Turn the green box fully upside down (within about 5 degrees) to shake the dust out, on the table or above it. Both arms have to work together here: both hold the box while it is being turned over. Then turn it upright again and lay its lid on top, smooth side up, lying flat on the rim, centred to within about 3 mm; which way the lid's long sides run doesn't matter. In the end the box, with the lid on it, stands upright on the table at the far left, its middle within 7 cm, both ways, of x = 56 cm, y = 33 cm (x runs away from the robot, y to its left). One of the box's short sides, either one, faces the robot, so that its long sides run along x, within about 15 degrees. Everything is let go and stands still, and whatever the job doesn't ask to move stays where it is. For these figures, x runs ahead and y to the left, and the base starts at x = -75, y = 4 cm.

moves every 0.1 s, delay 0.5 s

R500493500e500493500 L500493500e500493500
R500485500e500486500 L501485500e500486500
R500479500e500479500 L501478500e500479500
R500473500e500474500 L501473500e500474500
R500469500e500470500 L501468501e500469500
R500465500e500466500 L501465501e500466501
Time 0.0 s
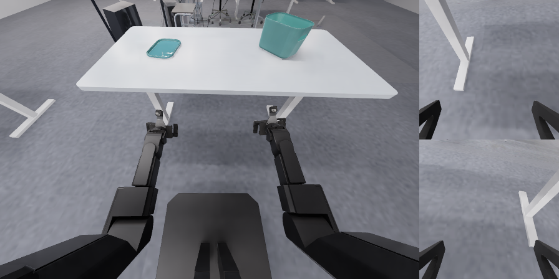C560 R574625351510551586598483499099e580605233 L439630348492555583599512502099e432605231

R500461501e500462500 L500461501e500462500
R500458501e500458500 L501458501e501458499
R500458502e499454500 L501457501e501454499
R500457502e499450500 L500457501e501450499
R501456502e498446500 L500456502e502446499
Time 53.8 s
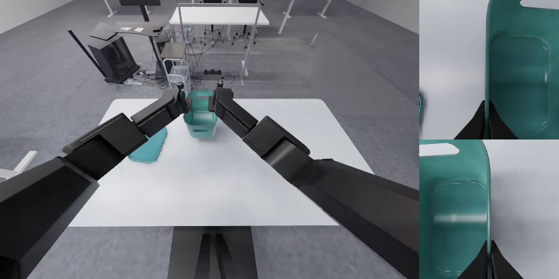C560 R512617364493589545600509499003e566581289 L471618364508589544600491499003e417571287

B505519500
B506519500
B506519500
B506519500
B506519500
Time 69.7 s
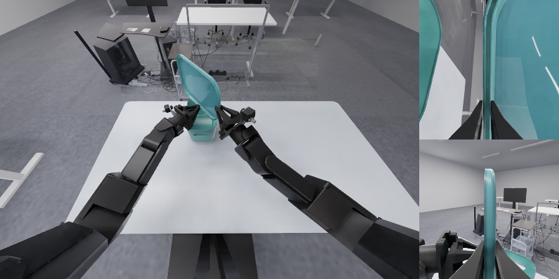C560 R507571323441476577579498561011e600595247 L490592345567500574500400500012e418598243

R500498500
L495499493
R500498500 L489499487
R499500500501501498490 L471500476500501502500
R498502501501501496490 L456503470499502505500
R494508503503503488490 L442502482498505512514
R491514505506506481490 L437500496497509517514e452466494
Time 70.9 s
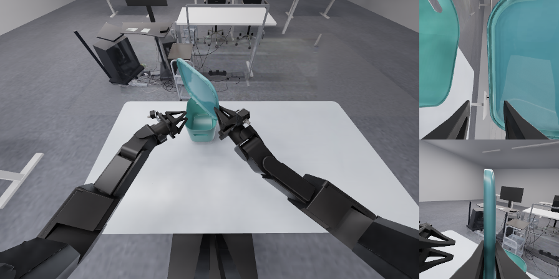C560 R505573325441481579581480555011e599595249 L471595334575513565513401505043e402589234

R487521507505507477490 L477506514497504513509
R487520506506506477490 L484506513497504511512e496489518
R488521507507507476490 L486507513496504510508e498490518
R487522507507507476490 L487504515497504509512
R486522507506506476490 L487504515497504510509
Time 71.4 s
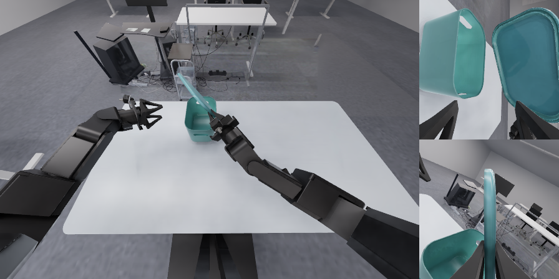C560 R500583328448496585570440539011e595594256 L448593339577536553541409503065e387574240

R487522507506507476490 L485505514497504511513
R488520507506507476490 L485504514497504511509
R488521506506506477490 L485504513497503510512
R488521506506506478490 L486504513498503509508
R492525507504505484490 L488504509498502507506
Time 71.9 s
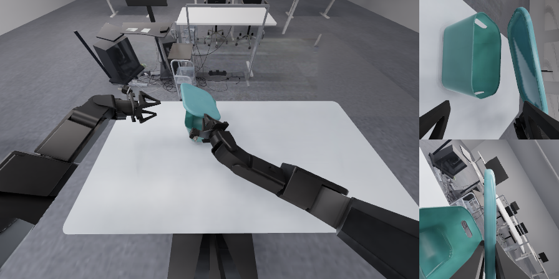C560 R494592331460505592539410521011e587594263 L444594345574551543556417502083e385568249

R493526506502502491490 L490504507498501505500
R499526506500502495490 L492504504499500503500
R501523505 L493503503
R500517503 L495503501
R499513500 L495502501
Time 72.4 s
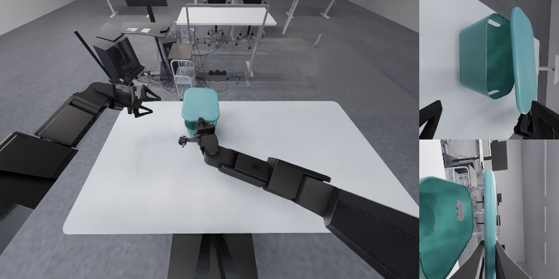C560 R489601334474506596504400508011e579593270 L441595350569563536567426500097e385564257

R499509498 L495502501
R499506497 L496502501
R499505496 L497501501
R499504496 L498499501
R499504496 L498499501
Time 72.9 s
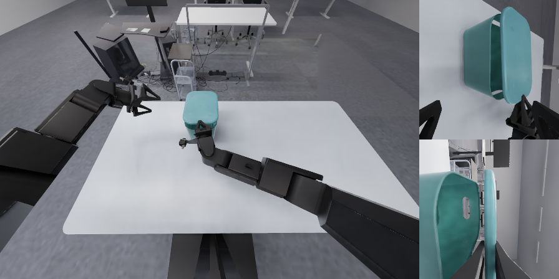C560 R489609337476506597500400507011e576594270 L440595350568564535568427500098e385563258

R499503497
R499503497
R500502498
R500501499
hold
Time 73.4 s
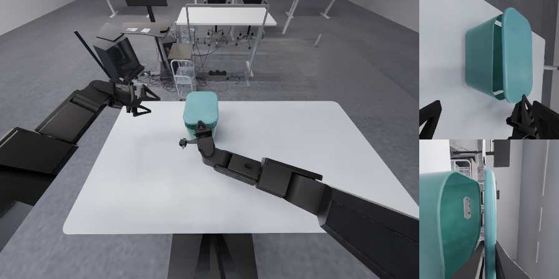C560 R489609337476506597500400506011e576594270 L439596351568565535569428500098e385562258

hold
R499506500
R498511501500499499490
R499514500
R501512500
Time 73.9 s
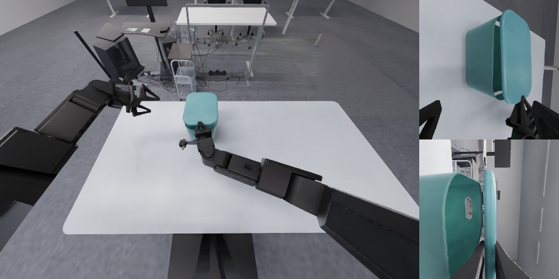C560 R489610337476507597500400507011e575594270 L439596351568565535569428500098e385562258

R501508499
R500506498
R500504497
R500504496
R500503497
R500502498
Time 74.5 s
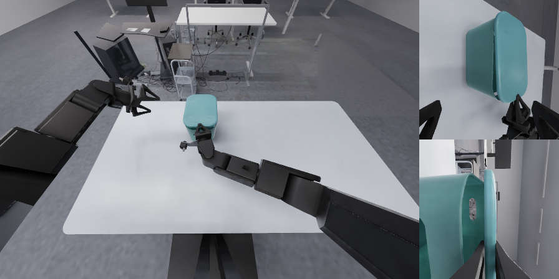C560 R489614337475506597500400506011e575595269 L439596351568565535569428500098e385562258

R500502498
R500502498
R500502498
R500502498
R500502498
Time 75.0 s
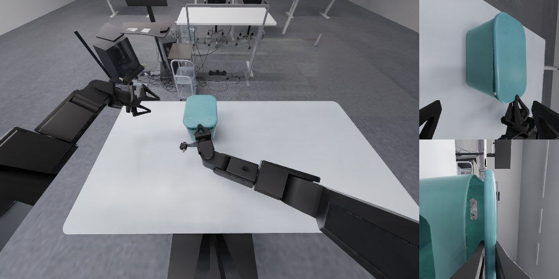C560 R488615336475506597500400507011e574595269 L439596351568565535569428500098e385562258

R500502498
R500502498
R500501498
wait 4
R501500500500500500509
R500499500
R500498500500500500514
R500496501500500500506
R501494498
R501494494
R500495489
R502495487
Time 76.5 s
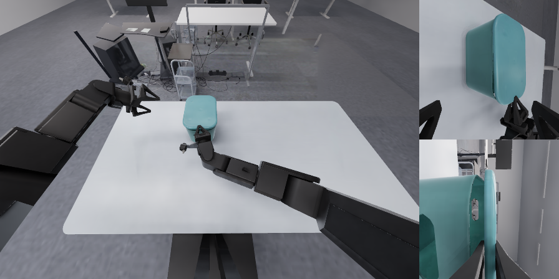C560 R488616335475508596499400508015e574595268 L439596351568565535569428500098e385562258

R503492481
R503491475
R502491478
R501492486
R503491498
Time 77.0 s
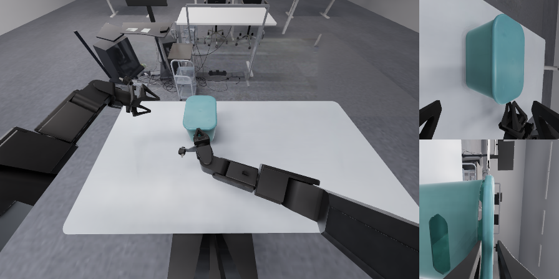C560 R487617330474509596499400509017e575597266 L439596351568565535569428500098e385562258

R504492503
R505494505
R504494505
R504494505
R504494505
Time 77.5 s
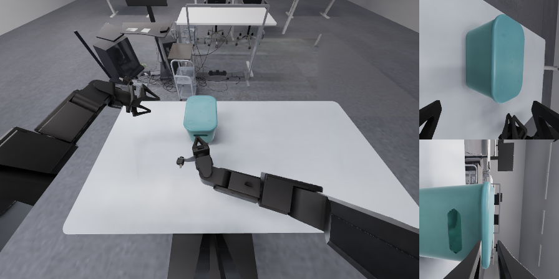C560 R487616319474509596499400509017e576598262 L439596351568565535569428500098e385562258

R503494505
R502495505
R501496504
R501497503
R501497502
R500498502
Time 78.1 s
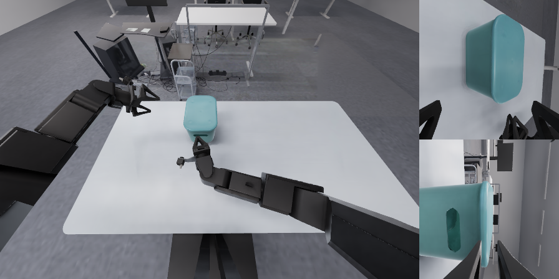C560 R487616319474508596499400508017e577598262 L439596351568565535569428500098e385562258

R500498502
R500498502
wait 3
R504501502497502504500 L502501501500500500496
R509502503494503507500 L503504501
R520504507488507514500 L507510504500500501482
R529505508483510520500 L510514505500499502485
R533508507480511523493 L517517507500500501476
R533507507480511524493 L519517506501501500485
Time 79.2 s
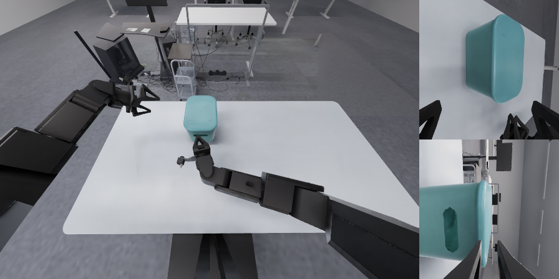C560 R488614320474507596501400508017e578598261 L439596351568565535569428500098e385563259

R533505509480512524494 L517517507501500500475
R532504510480512524500 L515518507500499501484
R529504511481512525500 L516519506500500501475
R527504513481512524500 L518518507500500501485
R523506515480512524495 L517517507500500501480
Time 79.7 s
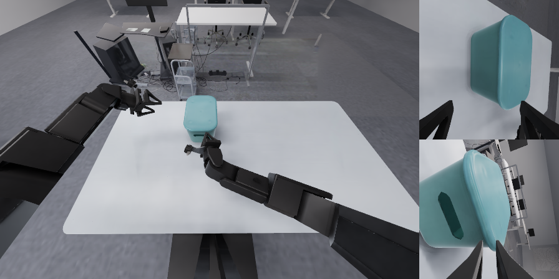C560 R500617326483529594537413533010e582599257 L442602353565567537572430500063e388565261

R521506518481512524495 L517516507501500501489
R516506522481512523500 L516517507501500501489
R513507525481512523500 L517517507
R506506530481513524500 L517517507500500501493
R504507533481513524500 L517517508
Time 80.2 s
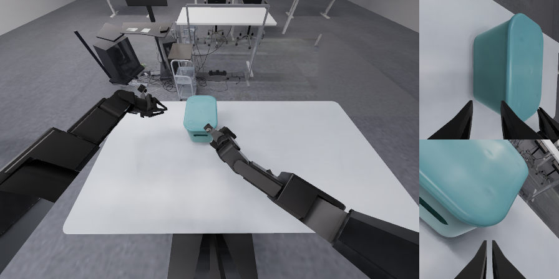C560 R514620333482555581576455547000e587599253 L447611356562569538574433501025e393569264

R501510533480512524500 L517517507501500501495
R501512534479513523500 L516518507
R500512535479513524500 L517517506500499501500
R497513533479512524500 L517518507
R496515527482511520500 L520515505500500500494
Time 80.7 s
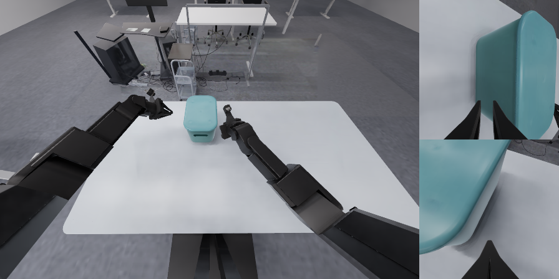C560 R519623344468570563593509537000e584599256 L452619359559570540577436500010e398572268

R492516522484509516500 L520515505500500501494
R485515510490504510500 L521511502
R482512503495502504500 L522508501
R484509497497501502500 L518504501
R486507497 L514504500
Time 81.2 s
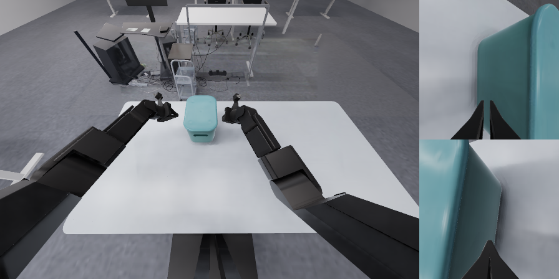C560 R519627361450572547584553508000e574597266 L458628363556571542579438500000e404575271

R490504498 L509501501
R493502498 L507500500
R493500499 L506500500
R493500499 L506500500
R493500499 L506500500
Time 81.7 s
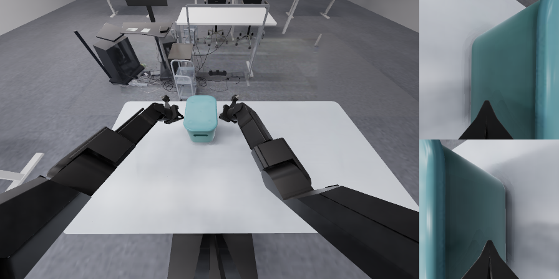C560 R514631364446572543580560500000e569595270 L464632363556572542579439500000e408577273

R493500498 L506500500
R495500499 L506500500
R498500499 L503500500
hold
hold
hold
